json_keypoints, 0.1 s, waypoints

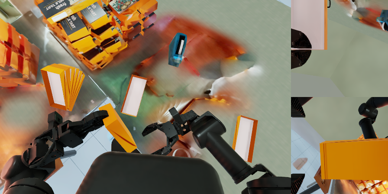R 114 5 199, -45 89 -9, 78 34 -53, 105. L 229 138 403, 47 -88 1, 44 24 87, 2. Camera 150 1 973, 24 -1 -97, -2 -100 0
{"right": {"points": [167.8, -101.7, 209.4, 65.4, -16.2, 232.3, 162.5, 26.3, 165.8]}, "left": {"points": [172.0, 244.0, 401.9, 233.3, 140.8, 412.2, 223.8, 135.5, 393.3]}}

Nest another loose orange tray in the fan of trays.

{"right": {"points": [168.1, -101.5, 209.4, 65.8, -16.0, 232.5, 162.6, 26.5, 166.1]}, "left": {"points": [261.7, 404.5, 383.8, 356.8, 343.9, 341.6, 348.0, 345.9, 323.7]}}
